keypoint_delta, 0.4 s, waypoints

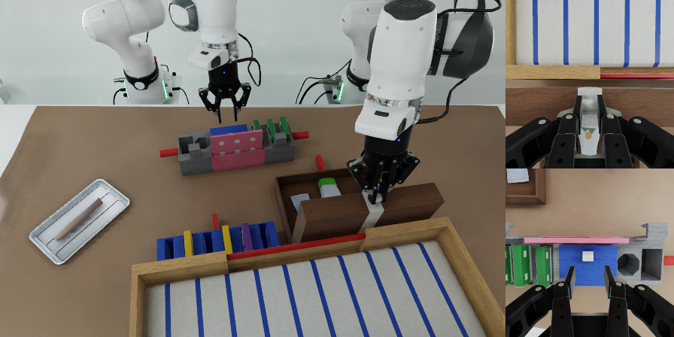R -68 691 701, 4 97 -26, -98 0 -18, 41. L 246 585 376, 6 94 -33, -99 1 -17, 19. Camera 860, 0 80 60, 100 0 0

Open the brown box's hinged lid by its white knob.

R503501497496501500505501502 L501500505517499503480500497
